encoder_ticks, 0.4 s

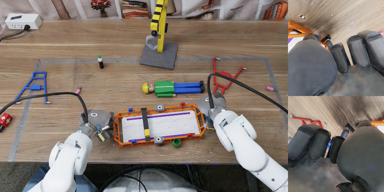R joints -63 -47 -27 -129 -80 -19 56, 443 -208 40, 2 -29 -96, -100 -2 -1, 20, tips -33 -154 226, -29 -179 226, -10 -145 132, 11 -149 125, 27 -153 115. L joints 71 54 31 -137 61 41 -32, 406 150 43, 7 -16 -98, 99 15 5, 20, tips -26 150 233, -26 177 232, -4 146 139, 19 148 135, 33 153 123. Camera 38 34 879, 52 -1 -86, -2 -100 0
1331,1514,1735,581,1141,1835,2687,20,-33,-154,226,-29,-179,226,-10,-145,132,11,-149,125,27,-153,115,2857,2668,2405,494,2747,2518,1684,20,-26,150,233,-26,177,232,-4,146,139,19,148,135,33,153,123

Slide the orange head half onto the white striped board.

1345,1514,1740,555,1140,1836,2727,22,-33,-155,225,-29,-179,226,-10,-145,132,11,-149,125,27,-153,115,2864,2688,2379,455,2742,2532,1651,22,-26,151,233,-26,177,232,-4,146,139,19,148,135,33,153,123
